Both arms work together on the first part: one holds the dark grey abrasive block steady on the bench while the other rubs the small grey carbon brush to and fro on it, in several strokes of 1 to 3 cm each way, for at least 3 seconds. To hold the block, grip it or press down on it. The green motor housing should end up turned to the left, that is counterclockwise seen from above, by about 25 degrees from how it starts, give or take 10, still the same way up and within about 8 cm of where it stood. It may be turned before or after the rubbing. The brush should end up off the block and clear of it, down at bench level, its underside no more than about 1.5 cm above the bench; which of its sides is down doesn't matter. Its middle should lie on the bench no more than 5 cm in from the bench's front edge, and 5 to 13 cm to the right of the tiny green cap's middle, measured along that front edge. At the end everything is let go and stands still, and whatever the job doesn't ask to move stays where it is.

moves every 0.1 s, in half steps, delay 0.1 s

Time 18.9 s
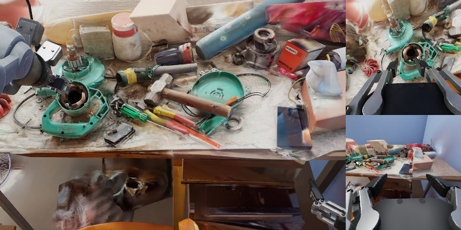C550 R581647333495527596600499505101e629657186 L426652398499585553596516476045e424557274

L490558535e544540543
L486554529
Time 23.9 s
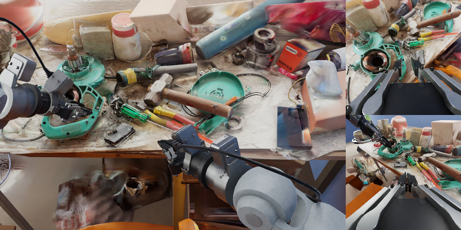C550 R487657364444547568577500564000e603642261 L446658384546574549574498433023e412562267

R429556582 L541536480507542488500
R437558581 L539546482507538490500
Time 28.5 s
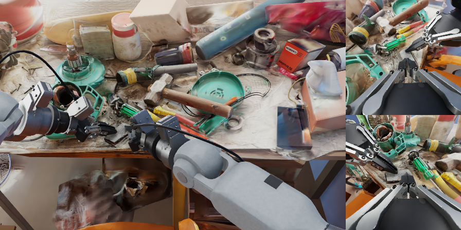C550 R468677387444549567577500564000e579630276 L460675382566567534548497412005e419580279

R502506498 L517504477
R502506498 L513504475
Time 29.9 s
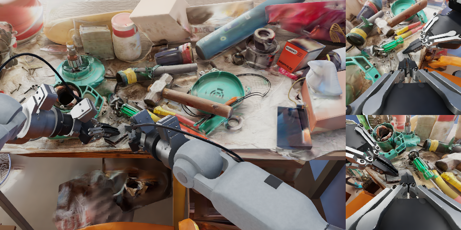C550 R468677387444548567577500564000e579630276 L463675380566567534548497412006e418578278

R500506498 L501504490
R500506498 L492504500
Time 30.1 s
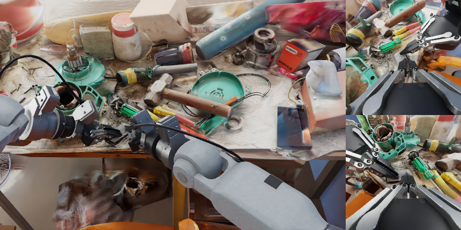C550 R468677387444548567577500564000e579630276 L464675379566567534548497412006e418578278

R502506498 L481504509
R502506498 L477504517
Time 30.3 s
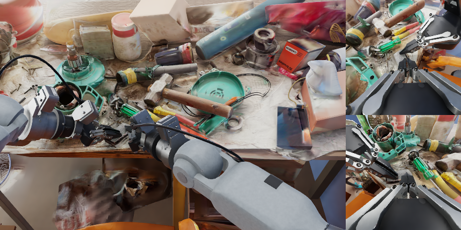C550 R468677387444548567577500564000e579630276 L463675380566567533547496412006e418578278

R500506498 L477504519
R500506498 L479504515
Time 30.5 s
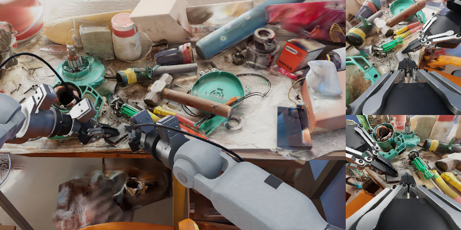C550 R468677387444548567577500564000e579630276 L461675381566567533547496412006e419580279

R502506498 L492504504
R502506498 L500504496
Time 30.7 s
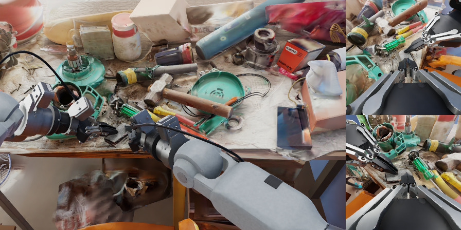C550 R468677387444548567577500564000e579630276 L460675382566567533548497412006e419581279

R500506498 L509504486
R500506498 L515504479
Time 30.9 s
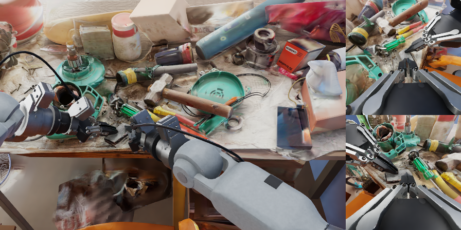C550 R468677387444548567577500564000e579630276 L461675382566567534548498412006e419579278

R502506498 L515506479
R502506498 L513504481
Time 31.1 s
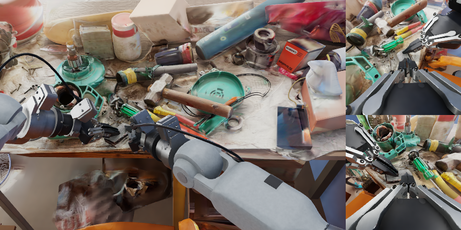C550 R468677387444548567577500564000e579630276 L463675380566567534548497412006e418578278

R500506498 L500504492
R500506498 L492506500
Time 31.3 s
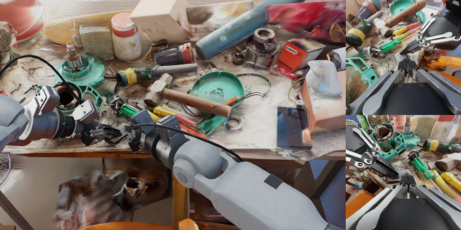C550 R468677387444548567577500564000e579630276 L463675379566567534548497412006e418578278

R502506498 L481504509
R502506498 L477504517
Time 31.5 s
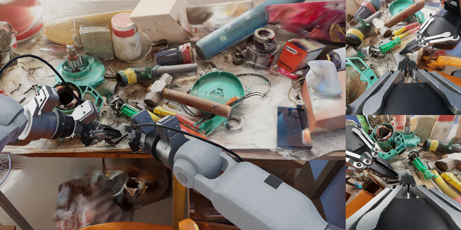C550 R468677387444548567577500564000e579630276 L463675380567567533547496412006e418579278

R500506498 L475504519
R500506498 L479504515
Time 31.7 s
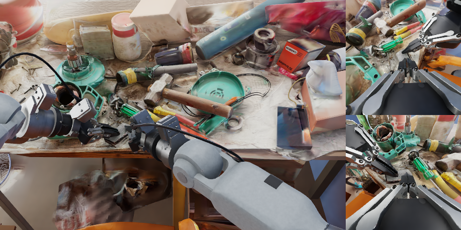C550 R468677387444548567577500564000e579630276 L461675381566567533547496412005e419580279

R502506498 L492504504
R502506498 L500504494
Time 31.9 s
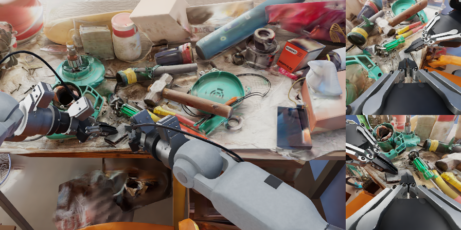C550 R468677387444548567577500564000e579630276 L460675382566567533548497412005e419580279

R500504498 L509504486
R500504498 L515506479
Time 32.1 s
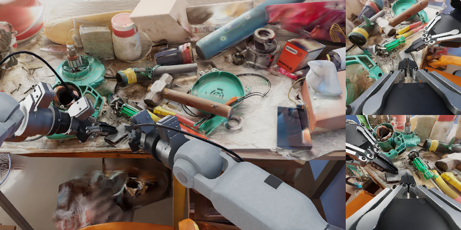C550 R468677387444548567577500564000e579630276 L461675382566567534548497412005e419579278

R500506498 L515506479
R502506498 L513504481
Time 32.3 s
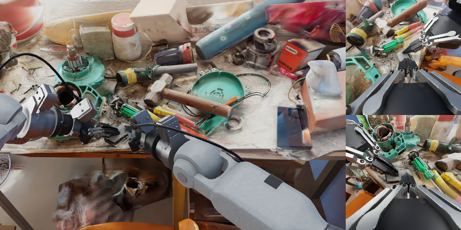C550 R468677387444548567577500564000e579630276 L462675380566567534548497413005e418578278

R502506498 L503504490
R500504498 L492504500
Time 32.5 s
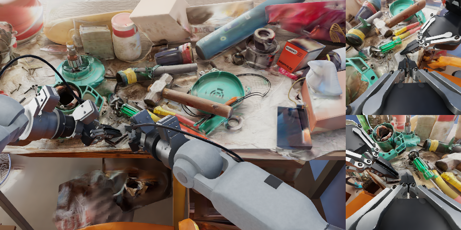C550 R468677387444548567577500564000e579630276 L464675379566567534548497412005e418577278

R500504498 L484504507
R500506498 L483504511
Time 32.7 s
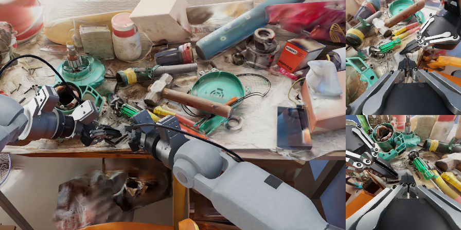C550 R468677387444548567577500564000e579630276 L463675380566567533547497412005e418578278

R502506498 L481504513
R502506498 L485504509
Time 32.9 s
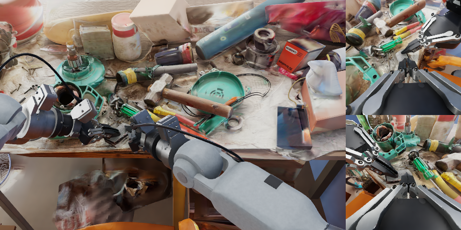C550 R468677387444548567577500564000e579630276 L462675381566567533547497412005e418579278

R500504498 L485504509
R500504498 L485504509
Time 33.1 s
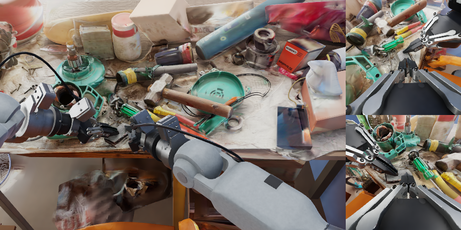C550 R468677387444548567577500564000e579630276 L461675381566567533547497412005e419580279

R500506498 L488504507
R502506498 L490504505
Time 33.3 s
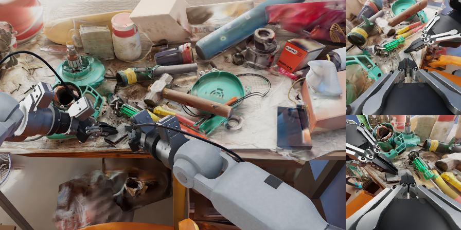C550 R468677387444548567577500564000e579630276 L460675382566567533547497412005e419581279

R502506498 L494504502
R500504498 L494504500
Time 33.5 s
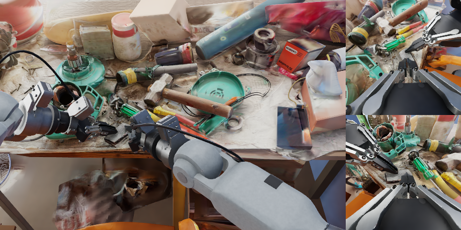C550 R468677387444548567577500564000e579630276 L460675382566567533547497412005e419581279

R500504498 L494504500
R500506498 L494502500
R502506498 L496502500
R502506498 L496502500
R500504498 L496502500
R500504498 L496502500
R500504498 L496502500
R502504498 L496502500
R502504498 L496502500
R500504498
R500504498
R500504498
R500504498
R504488494 L492486498500496500495
R509472490 L488472495500494500495
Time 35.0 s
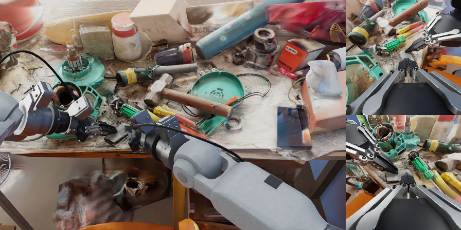C550 R468677387444549567577500564000e579630276 L459675382565568534549497413005e418580278

R515454483500500500514 L479474489500480498495
R517436481504500500508 L481478487502466496495
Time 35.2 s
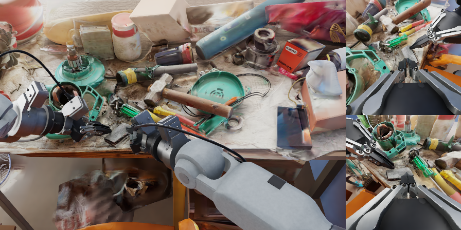C550 R471676384445551566577500564001e582630275 L454673383561568540556498417005e415576275

R526422465506498502525e566472498 L478488473498462496495
R535420448504498504520e581468493 L480490469498462496495
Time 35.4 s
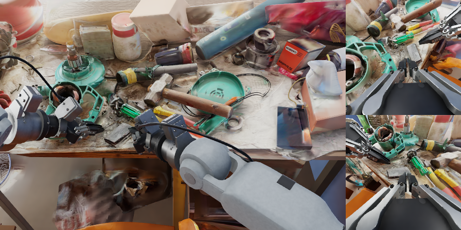C550 R474670381445551566577500564012e589628275 L449673380554568549568498427005e410571270

R548426437504498502534 L487498475500470496495
R544428428504498502523 L495508480500478494495
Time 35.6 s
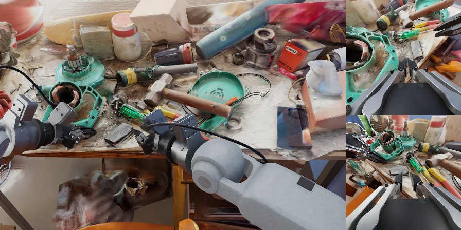C550 R480665375446551567577500563031e597626273 L446673378547568556577499436005e406568265

R540438434504498502524 L507518488500490496495
R533448440504498504514e567470478 L514520495
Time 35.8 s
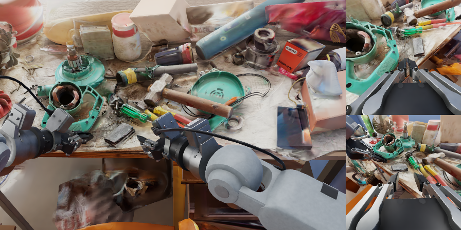C550 R485661369446551567577499563048e605625270 L445676376545568558580498441005e405568264

R525460455504498504512e551462487 L516518501
R516466473506498500506 L516512503
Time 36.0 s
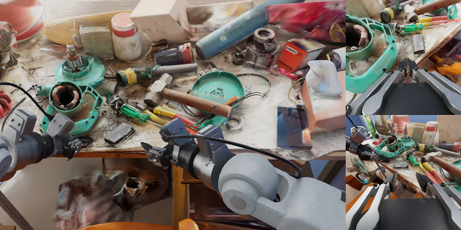C550 R489659364445550567577500564056e610623268 L445679375545568558580498440005e405569264

R503474488 L516498507
R498480498 L516498503
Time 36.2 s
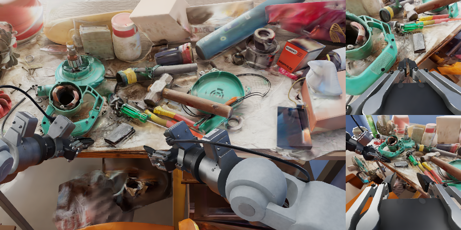C550 R489658362445550567577500564059e612622268 L445679376545567558580498440005e405570265

R498482502 L514498501
R498482504 L514498501
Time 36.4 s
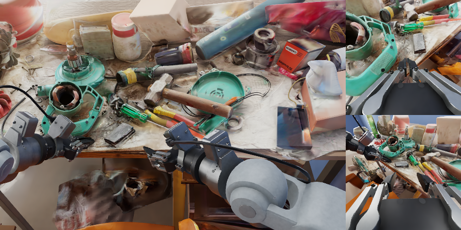C550 R489658362445550567577500564059e612622267 L445679376545567559580498440005e405570265

R498482504 L514496501
R498482504 L514496501
R498486502 L512498501
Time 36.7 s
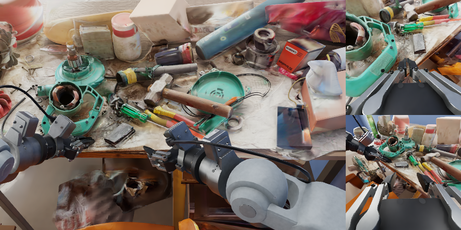C550 R489657362445550567577499564059e612621268 L446679376545567558580498440005e405570265

R500492502 L508498500
R500494502 L504498500
